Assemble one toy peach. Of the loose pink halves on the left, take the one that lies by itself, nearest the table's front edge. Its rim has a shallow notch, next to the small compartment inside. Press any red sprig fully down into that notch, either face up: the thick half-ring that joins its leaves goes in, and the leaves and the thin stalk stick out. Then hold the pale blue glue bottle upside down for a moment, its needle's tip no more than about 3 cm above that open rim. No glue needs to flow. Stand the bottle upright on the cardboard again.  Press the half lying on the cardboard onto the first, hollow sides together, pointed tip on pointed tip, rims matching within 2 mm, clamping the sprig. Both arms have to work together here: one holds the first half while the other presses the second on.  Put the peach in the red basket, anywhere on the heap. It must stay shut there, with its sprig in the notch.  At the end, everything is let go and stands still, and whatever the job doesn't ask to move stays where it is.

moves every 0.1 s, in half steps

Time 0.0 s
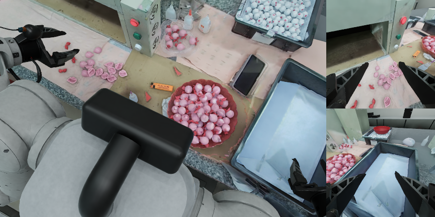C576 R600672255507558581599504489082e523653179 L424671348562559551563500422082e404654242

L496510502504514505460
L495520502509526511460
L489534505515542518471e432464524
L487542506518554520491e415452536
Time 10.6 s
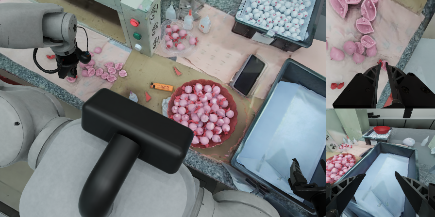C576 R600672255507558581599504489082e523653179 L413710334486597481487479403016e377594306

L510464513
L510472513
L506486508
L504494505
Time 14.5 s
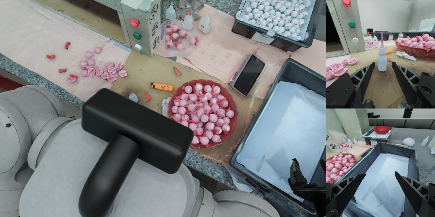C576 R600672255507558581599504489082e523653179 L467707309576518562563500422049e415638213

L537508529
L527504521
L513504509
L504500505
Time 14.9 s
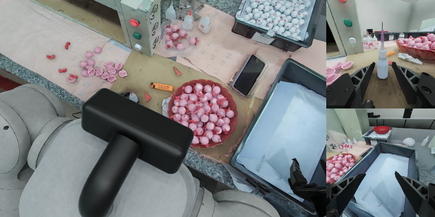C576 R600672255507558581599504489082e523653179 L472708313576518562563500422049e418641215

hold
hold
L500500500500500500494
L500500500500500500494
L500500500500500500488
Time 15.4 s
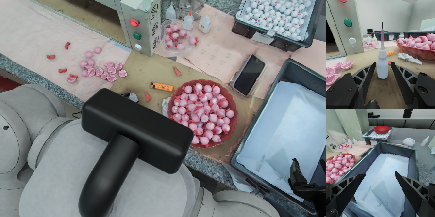C576 R600672255507558581599504489082e523653179 L472708313576518562563500422042e418642215

L500502500500500500488
L500502500500500500488
L501500502500500500488
L501498502502500499488
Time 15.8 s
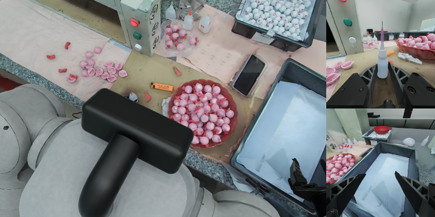C576 R600672255507558581599504489082e523653179 L471708313576518562563500422026e418642215

L501500502502500499488
L500500500500500500488
L501498502500500500494
L500498500500500500494
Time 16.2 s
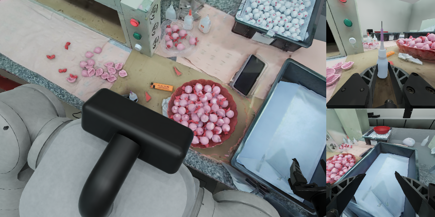C576 R600672255507558581599504489082e523653179 L472708313576517562563500422025e418641215

L500480500500500500494
L500460500500500500504
L485442505519502513500
L467434509536504526500
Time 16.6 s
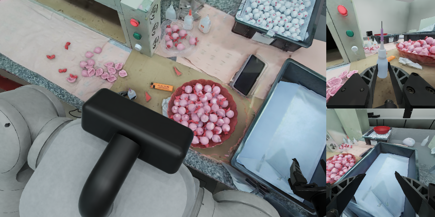C576 R600672255507558581599504489082e523653179 L470699314576516563562511422025e418638212

L450450516547504536500
L445466518555504543500
L442474522556502545500
L442474526555502543500
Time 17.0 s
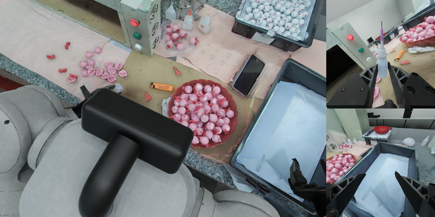C576 R600672255507558581599504489082e523653179 L461692317574514565550552431025e420637210

L438476528555502543500e501512508
L435476532555500543500e449496512
L436482524554504546500
L434486519555506550500
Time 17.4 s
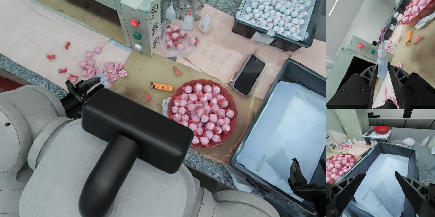C576 R600672255507558581599504489082e523653179 L447687323571510570523590464025e415638213

L430486525555504550500e469506518
L432486529555502550500e450498520
L438490524553502549500
L442496517551502549500
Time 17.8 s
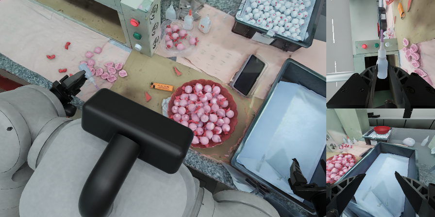C576 R600672255507558581599504489082e523653179 L433684328568506573487599504025e408638217

L443498519549500550500e459494521
L446500520549498550500e464498523
L451502518549500550500
L455502516549498550500
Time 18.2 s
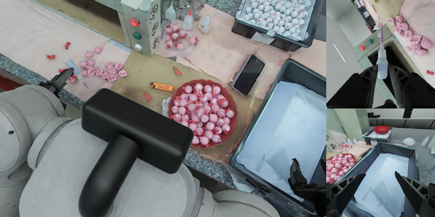C576 R600672255507558581599504489082e523653179 L422684332565503576452579538025e402638220

L460500518549496550500
L464500517546496549500
L467500515549494550500
L472500515549494550500
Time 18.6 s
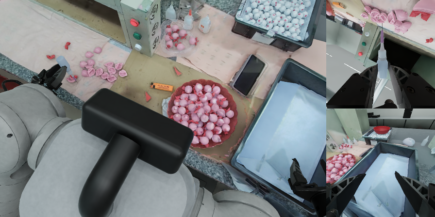C576 R600672255507558581599504489082e523653179 L415684335562499578427537558025e403642223

L479508512542494545500e501514513
L483512510536494541500e499512513
L493520503524498529500
L497520503515498518500
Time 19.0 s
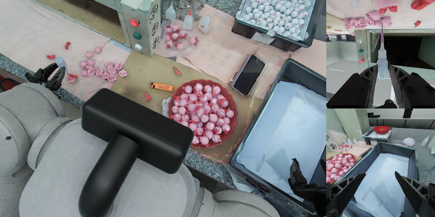C576 R600672255507558581599504489082e523653179 L412687336561497580421503561025e404644226

L499512503506498508500
hold
hold
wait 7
L502488499490502487500
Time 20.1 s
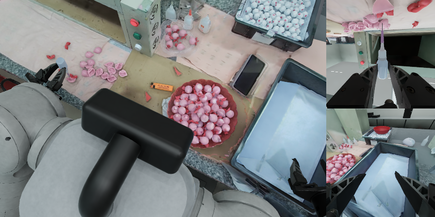C576 R600672255507558581599504489082e523653179 L412687336560497580420503560025e405645226

L504474498480502474500
L514478492465506461500
L523490487454508451500
L530498484450508448500
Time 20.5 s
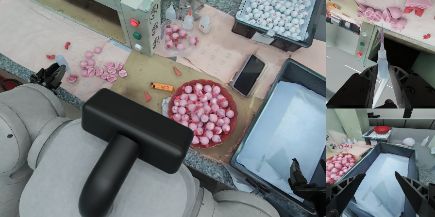C576 R600672255507558581599504489082e523653179 L415684336562500579429544555025e402641224

L535500484450508448500
L540500482450508448500e474468490
L544500480450506448500e474468490
L550502475448506449500
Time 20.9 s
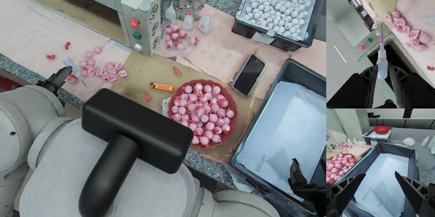C576 R600672255507558581599504489082e523653179 L423684333565504576457584533025e398636221

L554502473448504449500
L556502474448504449500
L560504473446502450500
L563506474446500450500
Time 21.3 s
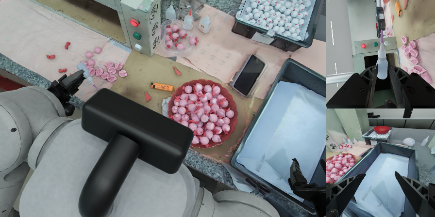C576 R600672255507558581599504489082e523653179 L435685328569508572493600496025e400633218

L566506470446500450500e494480487
L568510471445500450500e477472497
L574518464443502451500
L572518465443500451500
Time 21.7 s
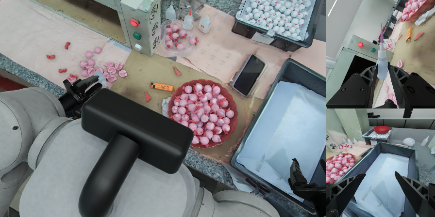C576 R600672255507558581599504489082e523653179 L446687324571511570524589462025e399630216

L571518468443500451500e459478521
L567522469444498453500e450482531
L568528465442500454500
L564528467442498454500
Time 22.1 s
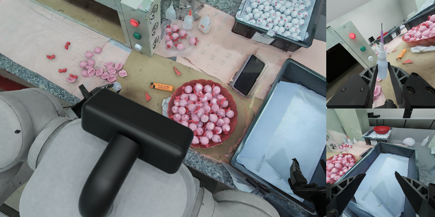C576 R600672255507558581599504489082e523653179 L461693317573515567555546430025e391628222

L560528473443498456500
L555538477446498459500
L550550480452498462500
L529552487473500479500
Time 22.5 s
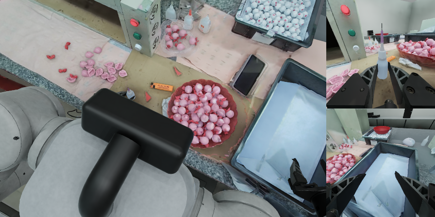C576 R600672255507558581599504489082e523653179 L471701313576517563563502423025e389632228

L512548497493500494500
L503532501e520524500
L504516500e515514495
L501508502
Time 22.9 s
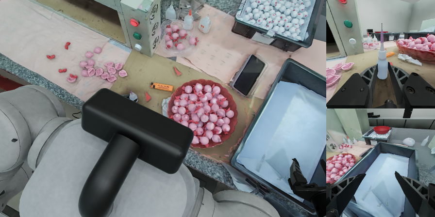C576 R600672255507558581599504489082e523653179 L472707313576517563563500423025e391636229

L498506501
L500504500
L500504500
hold
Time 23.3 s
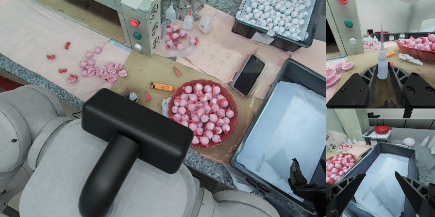C576 R600672255507558581599504489082e523653179 L472707313576517563564500423025e392637229

L499504498
L498504496
L498504496
L499504498
L499504498
L499504498
L499504498
L499504498
L499504498498500501520
L498502496498500501520
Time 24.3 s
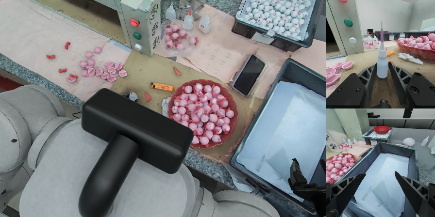C576 R600672255507558581599504489082e523653179 L471708313576518563564500423031e392637229

L501498497500500500513
hold
hold
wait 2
L478494481
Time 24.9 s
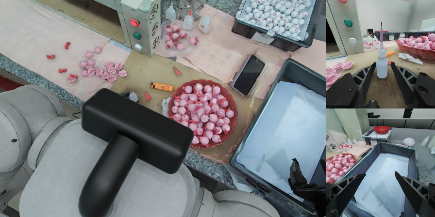C576 R600672255507558581599504489082e523653179 L471707312576517563564500423044e391635229

L457490463
L434488471496508521500
L428482486495516542500
L442474517496522554500
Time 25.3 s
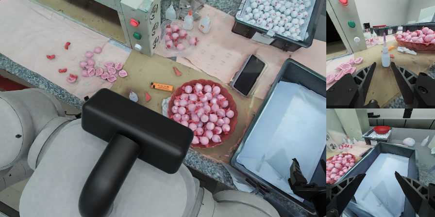C576 R600672255507558581599504489082e523653179 L461705309576529559559507420044e384625228

L460480533493524558500
L470476551493524558500e464458532
L473480556492524556500e472480539
L475482575492522554500
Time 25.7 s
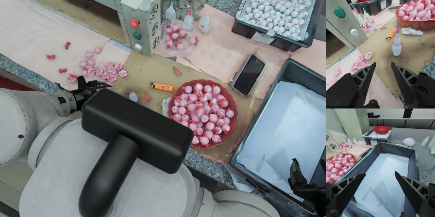C576 R600672255507558581599504489082e523653179 L451704318560569541536522410044e375615238

L480488586491524557500
L510490576498526554500
L536496560503528549500e488532662
L547500531503524536500e502526631
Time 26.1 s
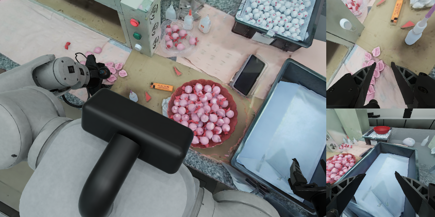C576 R600672255507558581599504489082e523653179 L450705329536589530514526405044e370619261

L546496523508518523500
L529496511504510509500
L513494509
L502498504
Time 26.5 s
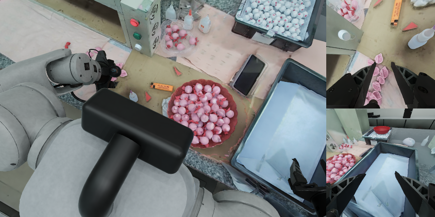C576 R600672255507558581599504489082e523653179 L456705332530591530504530405044e371621274

hold
hold
L503512507493504494494
L508526512486508489494
L505532520487506491488
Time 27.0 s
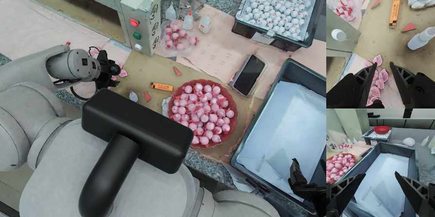C576 R600672255507558581599504489082e523653179 L457709333536591523502523403037e371622276

L508534518490504493488
L509526516496502495488
L509516511499500498488
L506506504500498500490
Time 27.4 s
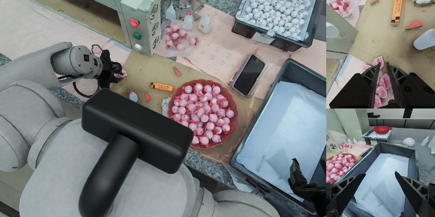C576 R600672255507558581599504489082e523653179 L458713335538591519502520402019e373625278

L503500503500500500495
hold
hold
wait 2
L500500500500500500495
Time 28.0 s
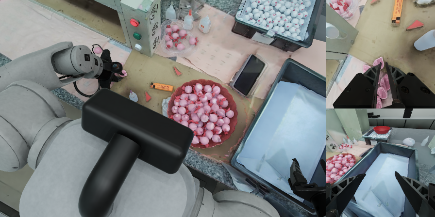C576 R600672255507558581599504489082e523653179 L458713335538591519502520402016e373625279

L500500500500500500495
L500500500500500500493
L500500500500500500494
L500500500500500500495
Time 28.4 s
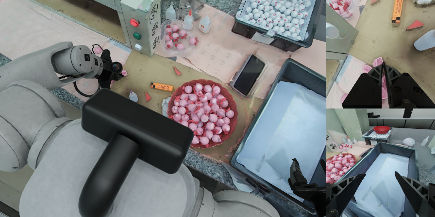C576 R600672255507558581599504489082e523653179 L458713335538591519502520402004e373625279

L500500500500500500495
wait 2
L500500500500500500505
R473496514503488501500 L497478497
R448492526506478504500 L494456496
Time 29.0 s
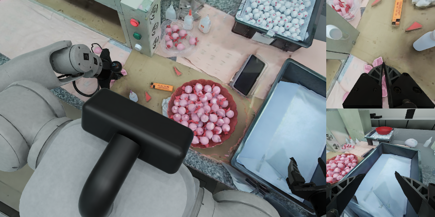C576 R599672256504557582600504492082e523653179 L458712335538590519502520402004e373624278

R414488543511464506500e506476469 L492420488490496487500
R392486553513454505500e513470461 L492398477480492476500
R382492554510450507500 L491408475471486465500
R381486556512450508500 L499426470464484455500
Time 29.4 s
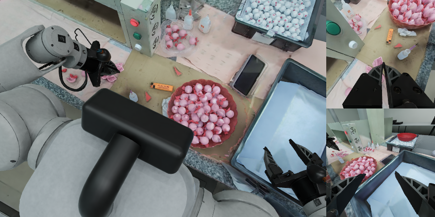C576 R575669267473548583596508527082e526649174 L459691330556582507509502400004e370619269

R384484559516452506500e535486486 L498434477463480453500
R384484559517452508500e548482485 L499434478461480454500
R379490553515452509500 L500434480461482452500
R381486556519454509500 L502432479462482451500e521534453
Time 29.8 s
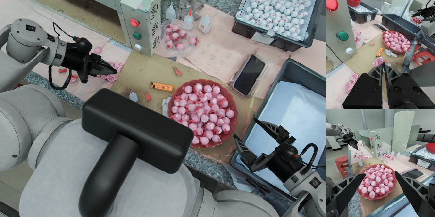C576 R552665279444536574581507558082e534648174 L460677324581558494515468406004e372624258

R383482557523456512500e553506520 L503432481463482453500e523534454
R383482557525458513500e564504524 L504430480462482451500
R382490554524460513500 L504430480462482451500
R382486555526460514500 L504432479461482452500
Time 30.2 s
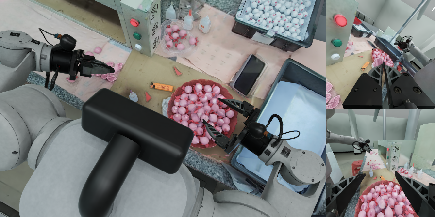C576 R528662291421518559560501580082e543652182 L461662319597524493509439421004e376629249

R385484556529462515500e543532575 L504434479461482454500
R384484559532462516500e538532584 L503438477462484456500
R384490555529464515500 L503456481472488467500e510494465
R383484557531464519500 L502470486480492476500e503488477
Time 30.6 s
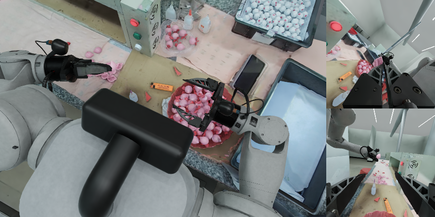C576 R504659302407497538538487592082e547659200 L462650316600495500496422437004e380631241

R383484557533464520500e493532624 L500488491491496489500
R386486558533466520500e492522633 L500498496
R389488550527470516500
R389484546524472513500 Le488486508
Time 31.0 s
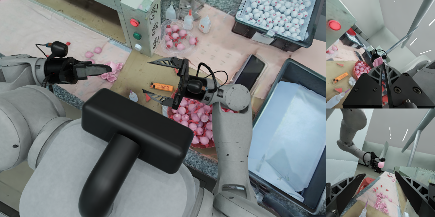C576 R481656312403478513519470593082e543664223 L462649315600491502494421439004e380630240

R417486529512484508500 Le484482509
R443488515503496503500e509494529 L501502497
R473494503e522494505
R491500495
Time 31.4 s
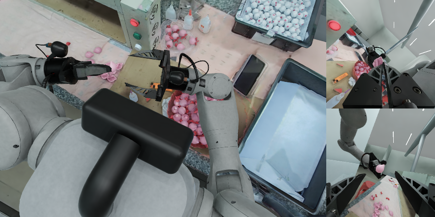C576 R471654315403475508516467593082e541664232 L462649315600491502494421439004e379629241

hold
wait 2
R485498500501506502495
R471498498502514504495
R461496496501512506490
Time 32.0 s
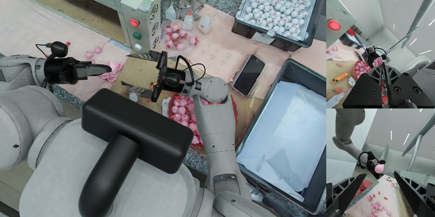C576 R467654316404475514522467592077e540665229 L462649315600491502494421439004e379628241

R460490498500506504490e495502489
R468488501501502502490e505498502
R479496498502500499490
R491498500500500500490
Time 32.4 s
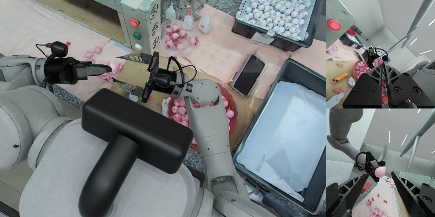C576 R462653316405473516525467591062e539665228 L462649315600492502494421439004e379628241

R496498500500500500490
R497498499500500500490
R497498499501500502490
R497500499501500502490
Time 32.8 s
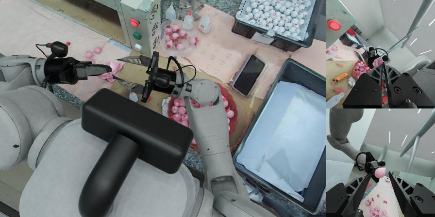C576 R462652316405473516525466591048e539665228 L462649315600492502494421439004e379628241

R497500499500500500490
R497500499498498501493
hold
hold
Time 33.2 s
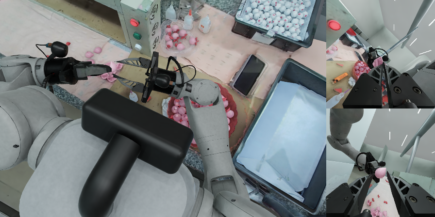C576 R462652316405473516524467591039e539665228 L462649315600492502494421439004e379628241

hold
R498500501500500500494
R498500501500500500494
R500500500500500500488
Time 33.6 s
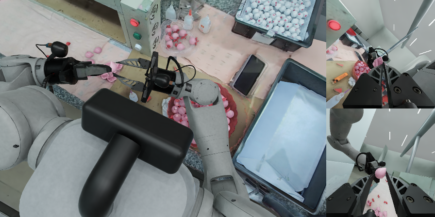C576 R462652316405473516524467591032e539665228 L462649315600492502494421439004e379628241

R500500500500500500488
R500500500500500500488
R500502500500500500488
R500502500500500500494
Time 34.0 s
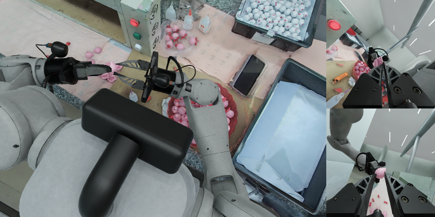C576 R462652316405473516524467591025e539665228 L462650315600492502494421439004e379628241

R500500500500500500494
R500500500500500500494
R500500500500500500504
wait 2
L500500500500500500514
L500500500500500500514
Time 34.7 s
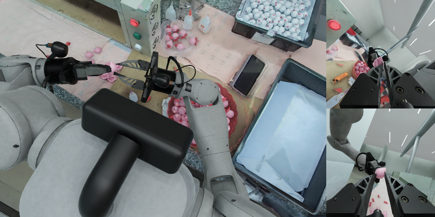C576 R462652316405473516524467591025e539665228 L462650315600492502494421439012e379628241

L500500500500500500509
hold
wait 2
L476502500
L453504499
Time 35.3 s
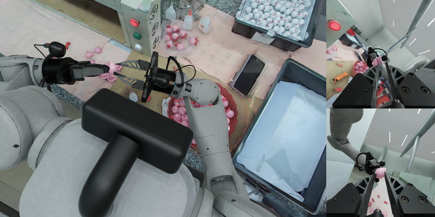C576 R462652316405473516524467591025e539665228 L459649314600491502493421439017e378627241

R493506503498498486500 L421534505508490514500
R486510504495494474500 L400558506517482523500e489458476
R483510506493490459500 L392578509523472531500e498462461
R478516505489486446500 L394590508525468537500
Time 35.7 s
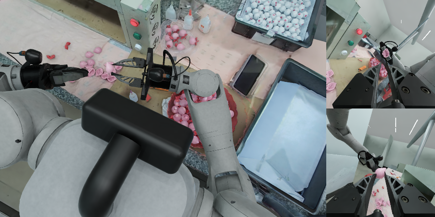C576 R458656317401497511512469595025e543663233 L440661316599507515516432429017e378622236

R476512506491484442500 L395590510527464536500
R476514506492484444500 L397588509527464536500
R475514507490484445500 L397588509527464536500
R472512506490484443500 L397586509527464536500
